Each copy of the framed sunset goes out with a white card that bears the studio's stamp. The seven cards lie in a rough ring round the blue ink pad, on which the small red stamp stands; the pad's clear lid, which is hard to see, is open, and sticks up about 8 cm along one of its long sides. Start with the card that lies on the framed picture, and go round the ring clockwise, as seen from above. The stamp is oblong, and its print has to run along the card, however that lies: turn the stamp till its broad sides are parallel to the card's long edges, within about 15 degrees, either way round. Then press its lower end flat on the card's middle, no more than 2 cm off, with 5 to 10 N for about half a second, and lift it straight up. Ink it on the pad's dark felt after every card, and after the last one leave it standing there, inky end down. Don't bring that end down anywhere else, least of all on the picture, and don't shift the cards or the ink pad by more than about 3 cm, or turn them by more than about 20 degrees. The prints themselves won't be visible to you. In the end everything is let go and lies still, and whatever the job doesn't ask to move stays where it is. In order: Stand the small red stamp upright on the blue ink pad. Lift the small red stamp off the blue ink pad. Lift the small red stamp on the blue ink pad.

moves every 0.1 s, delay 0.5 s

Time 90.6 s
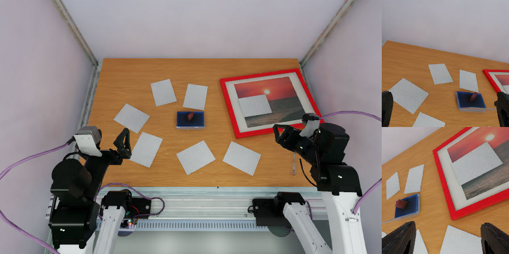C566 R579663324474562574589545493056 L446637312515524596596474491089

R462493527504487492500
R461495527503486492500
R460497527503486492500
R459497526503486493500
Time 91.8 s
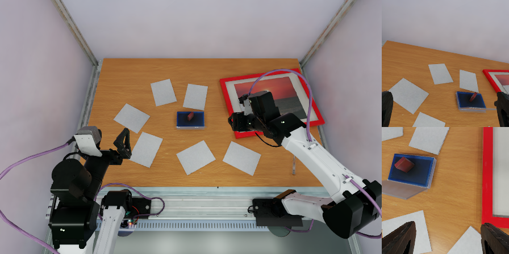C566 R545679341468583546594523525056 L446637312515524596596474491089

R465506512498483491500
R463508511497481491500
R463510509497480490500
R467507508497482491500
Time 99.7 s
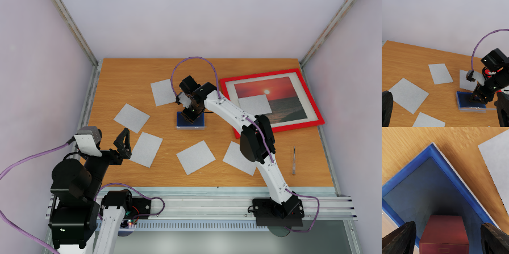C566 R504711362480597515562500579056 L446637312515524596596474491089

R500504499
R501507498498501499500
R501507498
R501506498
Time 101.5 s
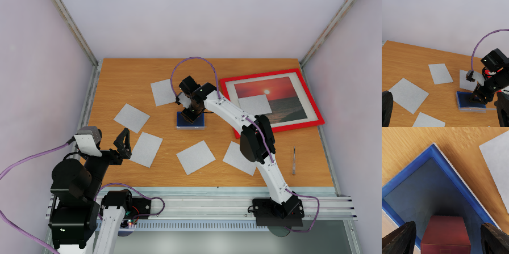C566 R504713362481597514561501579056 L446637312515524596596474491089

hold
R500499499500500500470
R500498499500500500470
R500498499500500500480
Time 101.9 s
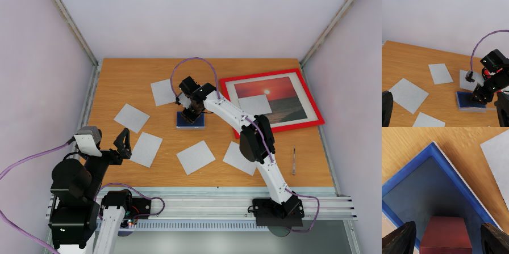C566 R504713362481597514561501579056 L446637312515524596596474491089

R500498499500500500495
R500498499500500500495
R500498499500500500495
R500498499500500500505
hold
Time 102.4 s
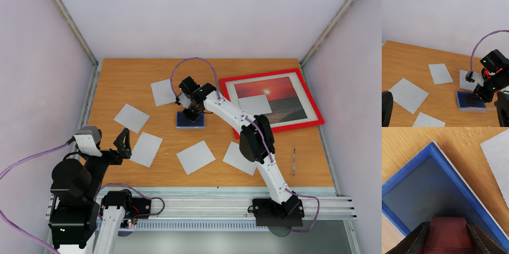C566 R504713362481597514562501579031 L446637312515524596596474491089

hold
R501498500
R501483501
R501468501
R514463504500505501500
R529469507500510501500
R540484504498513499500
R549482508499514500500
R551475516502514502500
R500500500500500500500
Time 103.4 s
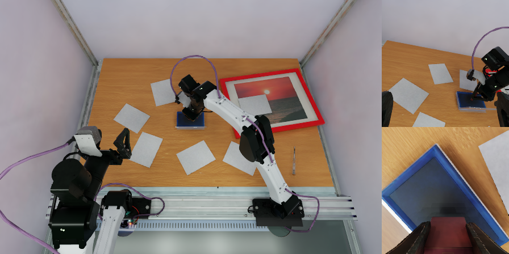C566 R503706362479597516562500579031 L446637312515524596596474491089

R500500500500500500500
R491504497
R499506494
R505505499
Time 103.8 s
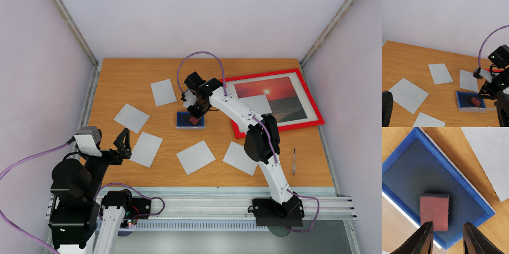C566 R515706361485598511570503571027 L446637312515524596596474491089

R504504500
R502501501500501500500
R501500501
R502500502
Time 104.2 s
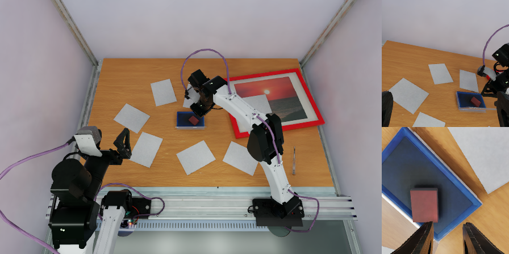C566 R514705362484598513570501572027 L446637312515524596596474491089

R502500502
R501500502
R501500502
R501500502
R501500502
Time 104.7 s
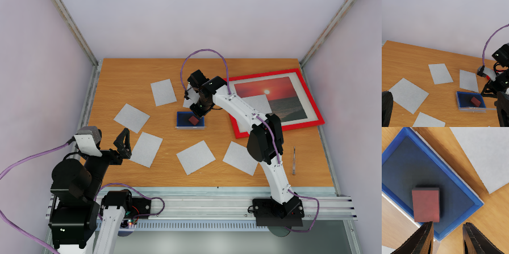C566 R514705362484598513570502571027 L446637312515524596596474491089

R501500502
R501500502
R501500502
R502500502
R502500502
R501500502
R502500502
R502500502
R504491501501503502514 L502501501497501498461
R506483500502507504510 L503502502493501495461
R515476495504513508506 L509506506487502491475
R524468490506518511500 L514506509483503488500
R530457489510521515500 L519508511481502486500
R530449496514522518500 L521511512480501486500
R522457503513518516500 L514509508485498488500
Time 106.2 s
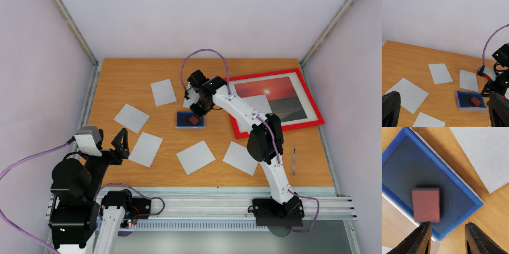C566 R514705361484598513571502570038 L447638312515526595596473492051

R523465502512517515500 L512508509485496489500
R524472499510517514500 L512506510486495490500
R526479494508516512500 L513503510487496490500
R530471494510517513500 L517507512486496491500
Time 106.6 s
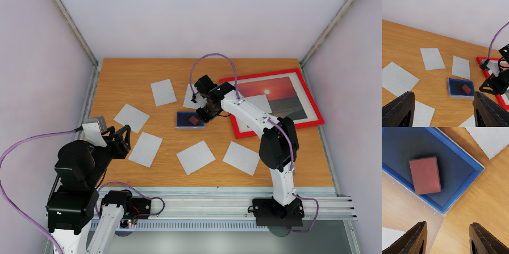C566 R523699353482597517581505558037 L453642317525542587592462492050

R530466495512517514500 L516509512485495491500
R530470493511516513500 L516506511486495492500
R533470492511516513500 L518505513486495492500
R533472492511516513500 L518507514485495492500
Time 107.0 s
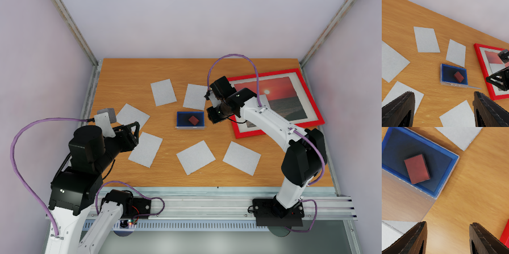C566 R532693350477594526589509544037 L459647321529554579589454499050

R534475491510515512500 L518508513485495492500
R535474490511515512500 L519507513485495493500
R535474490511515511500 L521508513485495493500
R535476489511515511500 L523508512484496493500
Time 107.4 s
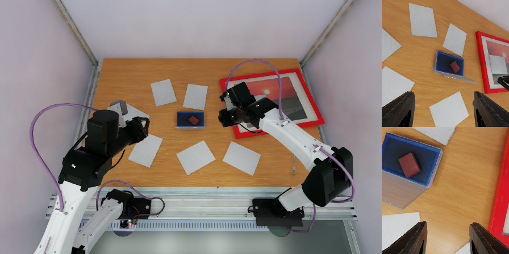C566 R541685345473589538594515532037 L465653326531566569586450510050

R536476488511515511500 L523510512483496494500
R537477488511515511500 L523511512483496494500
R537478487510515510500 L524511512483496495500
R536478487510514510500 L525513511482495495500
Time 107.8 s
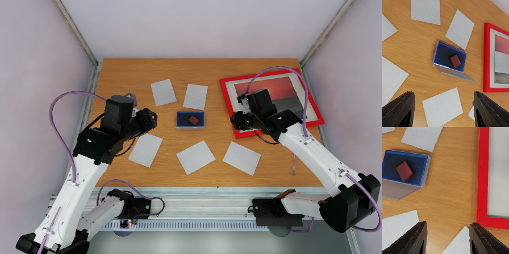C566 R552678340472583548596522519037 L470658332530575558583449522050

R536481485509513510500 L525513511482495496500
R537485483508513509500 L524514510482495496500
R537487481508513509500 L523515509481495498500
R536487480508512508500 L523516509481494498500
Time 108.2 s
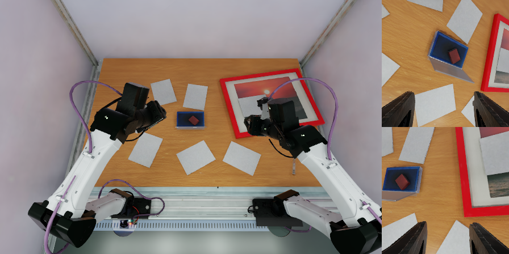C566 R563671334473575560595529506037 L477664338531583546581452533050

R534488481507511508500 L523515508481494499500
R533488482508511508500 L523519508480494500500
R532489482508511509500 L524521508478493502500
R526492484508508508500 L520519506480494502500
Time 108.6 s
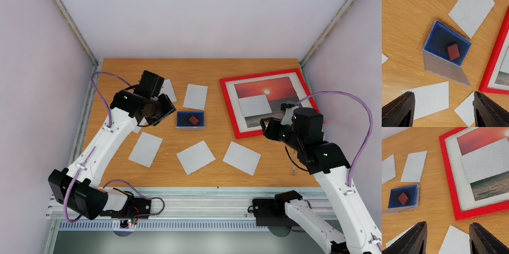C566 R575663329478565572593537495037 L484671345530590533579457545050

R520494488508507507500 L520522504479493503500
R513495491509506506500 L518524501478493504500
R509499495507504505500 L516519500480493504500
R505499498506502504500 L514526499479493506500
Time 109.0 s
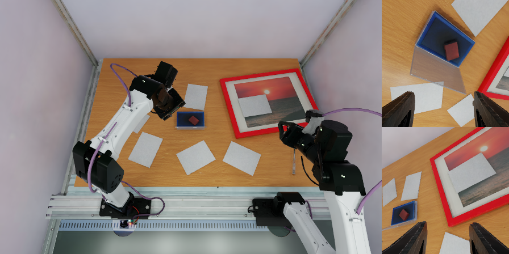C566 R588657323486556581588545484037 L492678352528594519577466555050

R502498502505500502500 L510528494478493507500
R499500505503499501500 L508525494479493507500
R499500505503499500500 L504517488482495506500
R500500505503499500500 L499513483485496505500
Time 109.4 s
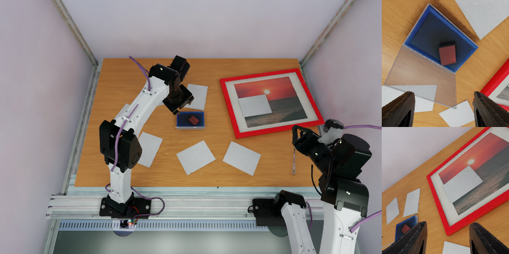C566 R594654318492549587583552479037 L500687359524597505574478563050

R501500505503499500500 L496508481487497503500
R501500505503499499500 L498506485490498502500
R501500505503499499500 L500507489492498501500
R500500505503499499500 L500508490492498501500
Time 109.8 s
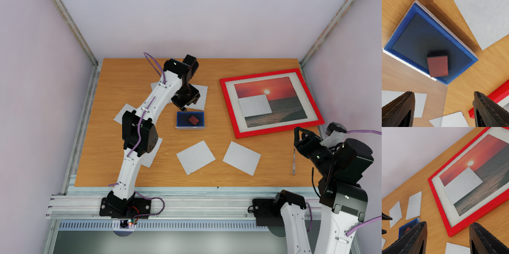C566 R595653317492547588581554478037 L504698364520598494572490569050

R501500505503499499500 L499506490493498500500
R501500505503499499500 L499505491493498500500
R501500505503499499500 L499504491494499500500
R501500505503499499500 L500506492494499500500
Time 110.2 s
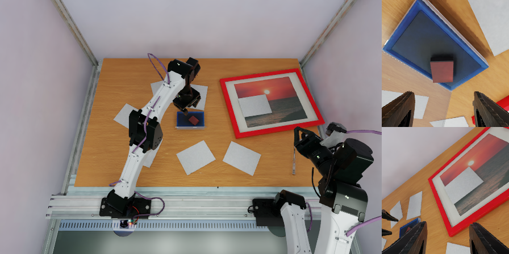C566 R595653317492547588581555478037 L504702362518598488571496570050

R501500505503499499500 L500505492494499500500
R501500505503499499500 L500502493495499500500
R501500505503499499500 L499498493496499500500
R501500505503499499500 L499495493497499500500
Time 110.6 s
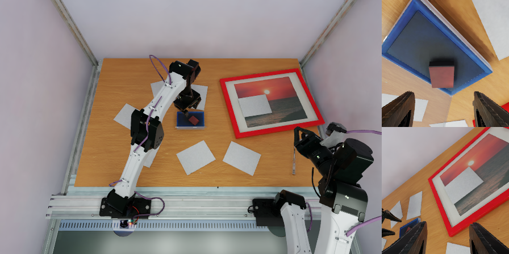C566 R595653317492547588581555478037 L505705362518597485571498570050

R501499505503499499500 L499493493497499500500
R500496504504499499500 L499493493497499500500
R500495503503499499500 L499493493497499500500
R501496502 L499494492496499500500
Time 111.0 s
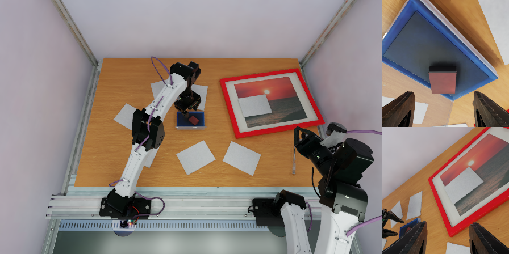C566 R595654317492547588581555478037 L505708362517597483571500570050

R501497501 L499494492496499500500
R501497501 L498495492496499500500
R501498501 L497497491496499501500
R501498501 L497498491496499501500
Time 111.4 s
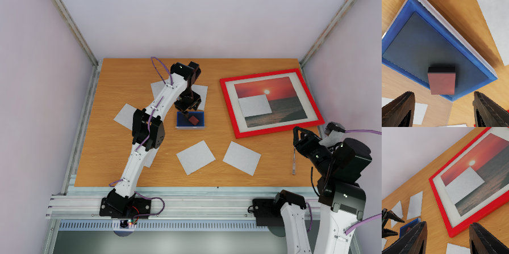C566 R595654318491546588581555479037 L505707362518597483571499570050

R501498501 L497498491496499501500
R501498501 L497498491496499501500
R501498501 L497498491495499501500
R501498501 L497498491496499501500
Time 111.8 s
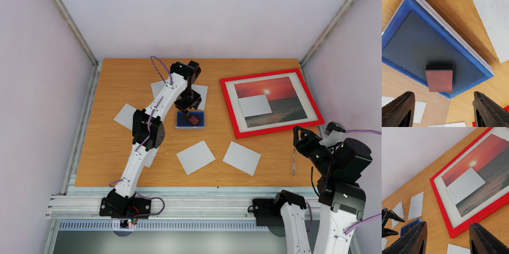C566 R595654318491546588581555480037 L505706362518597484571498570050

R501498501 L497498491496499501500
L497498493497499501500
L498498493497499501500
L498498493497499501500
L498498493497499501500
L498498493497499501500
L498498493497499501500
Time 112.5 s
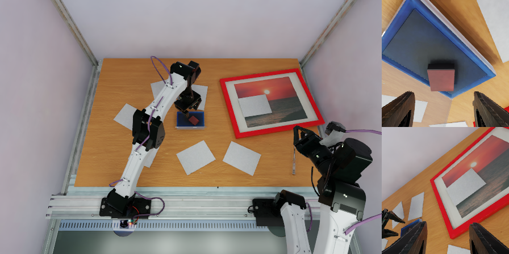C566 R595654319491545589581555480037 L505706362518597483571499570050

L497498493497499500500
L498498494
L498497496
L500492500
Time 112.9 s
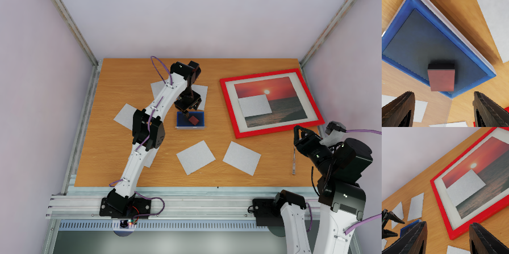C566 R595653319491545589581555481037 L505706362518597483571499570050

L500492500
L500492500
L505491499503499498500
L511490497505499497500
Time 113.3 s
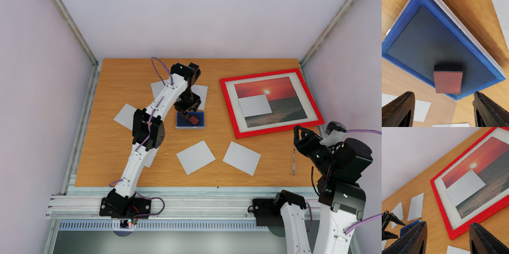C566 R595653319491545589581555481037 L504708360517596480571502571050

L514494497507499497500
L518494501509499495500
L516498505509499495500
L511502509508500496500
L505505510506500497500
L504503509505500497500
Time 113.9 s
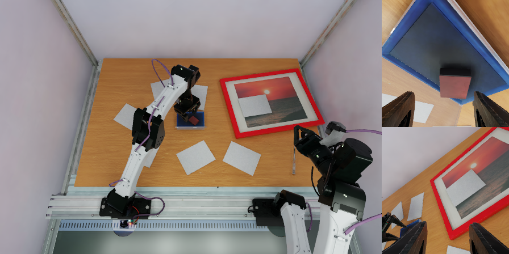C566 R595653319491545589581555481037 L504711357516596476570506572050

L503502508504500498500
L502502507503500498500
L501502506503500498500
L500505505502500499500
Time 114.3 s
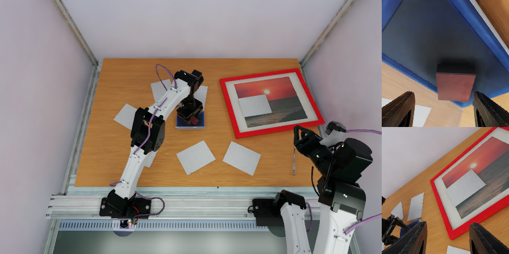C566 R595653319491545589581555481037 L507714356517596479570504572050

L500507505
L500503506
L500502506
L500502505
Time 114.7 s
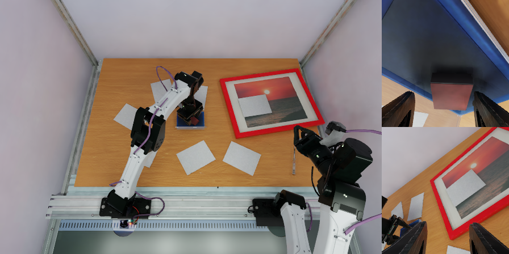C566 R595653319491545589581555481037 L507716356517596480570502572050

L500502505
L500502505
L500502505
L500502505
